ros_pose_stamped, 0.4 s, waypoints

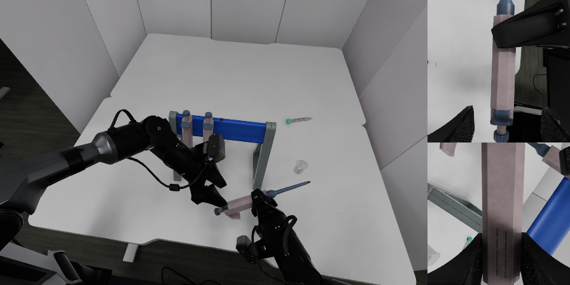R 228 -106 207, 83 30 -47, 25 55 80, 28. L 222 -12 224, -18 -68 -71, -93 -11 35, 54. Camera 24 -25 710, 57 9 -82, 15 -99 0
right_pose: {position: {x: 0.2281, y: -0.1060, z: 0.2068}, orientation: {x: 0.326, y: 0.794, z: 0.344, w: 0.381}}
right_gripper: {position: 0.0283}
left_pose: {position: {x: 0.2224, y: -0.0116, z: 0.2240}, orientation: {x: 0.729, y: -0.567, z: 0.149, w: 0.354}}
left_gripper: {position: 0.0538}

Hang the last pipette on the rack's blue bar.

right_pose: {position: {x: 0.2248, y: -0.1024, z: 0.2060}, orientation: {x: 0.316, y: 0.797, z: 0.350, w: 0.377}}
right_gripper: {position: 0.0000}
left_pose: {position: {x: 0.2223, y: -0.0115, z: 0.2238}, orientation: {x: 0.729, y: -0.567, z: 0.148, w: 0.354}}
left_gripper: {position: 0.0548}
